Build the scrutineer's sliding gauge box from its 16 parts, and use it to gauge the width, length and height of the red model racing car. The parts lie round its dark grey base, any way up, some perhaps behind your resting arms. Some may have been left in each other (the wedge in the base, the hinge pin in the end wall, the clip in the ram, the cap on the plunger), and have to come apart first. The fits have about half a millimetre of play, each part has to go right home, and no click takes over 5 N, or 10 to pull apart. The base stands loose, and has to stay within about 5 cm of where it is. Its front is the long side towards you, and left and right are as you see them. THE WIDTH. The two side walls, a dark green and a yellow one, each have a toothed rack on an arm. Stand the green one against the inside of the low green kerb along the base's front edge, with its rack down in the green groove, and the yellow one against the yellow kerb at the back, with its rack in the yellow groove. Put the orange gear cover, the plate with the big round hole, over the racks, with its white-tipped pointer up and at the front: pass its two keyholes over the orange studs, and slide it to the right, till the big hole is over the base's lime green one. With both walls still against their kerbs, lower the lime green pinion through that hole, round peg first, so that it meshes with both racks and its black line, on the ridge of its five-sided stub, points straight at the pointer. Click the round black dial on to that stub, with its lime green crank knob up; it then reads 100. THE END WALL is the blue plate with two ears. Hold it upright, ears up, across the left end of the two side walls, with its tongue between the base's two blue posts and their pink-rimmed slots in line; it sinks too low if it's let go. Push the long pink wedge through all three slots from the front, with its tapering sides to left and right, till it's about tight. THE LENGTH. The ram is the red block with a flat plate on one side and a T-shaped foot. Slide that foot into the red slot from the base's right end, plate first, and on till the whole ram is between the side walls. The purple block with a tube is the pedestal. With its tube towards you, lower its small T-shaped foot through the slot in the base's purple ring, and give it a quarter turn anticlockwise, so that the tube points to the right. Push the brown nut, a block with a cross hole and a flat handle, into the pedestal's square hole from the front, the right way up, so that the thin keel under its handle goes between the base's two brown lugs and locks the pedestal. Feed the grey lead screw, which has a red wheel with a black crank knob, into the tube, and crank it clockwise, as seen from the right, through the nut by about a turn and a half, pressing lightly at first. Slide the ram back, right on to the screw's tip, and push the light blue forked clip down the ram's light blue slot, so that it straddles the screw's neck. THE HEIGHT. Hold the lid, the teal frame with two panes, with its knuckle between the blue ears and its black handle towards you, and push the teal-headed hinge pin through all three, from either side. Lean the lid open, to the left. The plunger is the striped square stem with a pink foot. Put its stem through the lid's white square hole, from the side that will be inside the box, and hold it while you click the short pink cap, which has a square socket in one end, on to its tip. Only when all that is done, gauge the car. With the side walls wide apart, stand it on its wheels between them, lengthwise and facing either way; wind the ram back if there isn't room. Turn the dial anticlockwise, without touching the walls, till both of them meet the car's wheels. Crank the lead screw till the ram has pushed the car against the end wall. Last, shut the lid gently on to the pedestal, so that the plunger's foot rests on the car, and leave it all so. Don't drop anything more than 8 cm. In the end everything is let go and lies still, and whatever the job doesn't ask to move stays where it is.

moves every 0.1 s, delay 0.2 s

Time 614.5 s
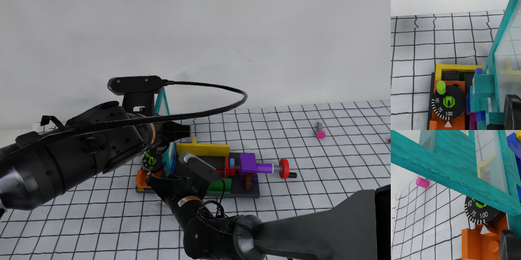C547 R477624329459546579570571495013 L479588334507569572600493496007

R501500502
R501501502
R501501502
R501500502
R501501502
R501501502
R501500502
R501500502
R501500502
R501501502
R501500502
R501500502
R501500502
R501501502
R501501502
R501500502
R501500502
R501501502500500499514
R501500502500500499511
R501500502501500499508
hold
R500500497
R500500498
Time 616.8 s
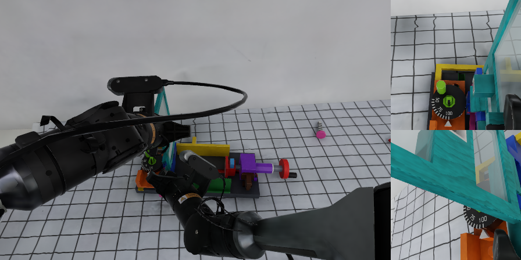C547 R477624330459547578571571495022 L479588334507569572600493496007

R501498494
R503496491
R508492484
R512487478
R512484479
R510485482
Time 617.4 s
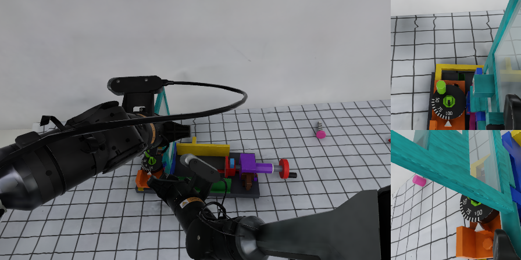C547 R479623326459547578572569495022 L479588334507569572600493496007

R506489490
R503492495
R502494498
R502494498
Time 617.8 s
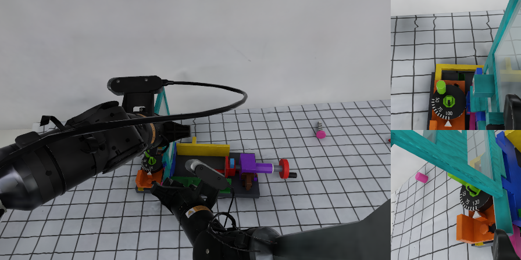C547 R481621322459547578572569495022 L479588334507569572600493496007

R501494499
R501495499
R500497499
hold
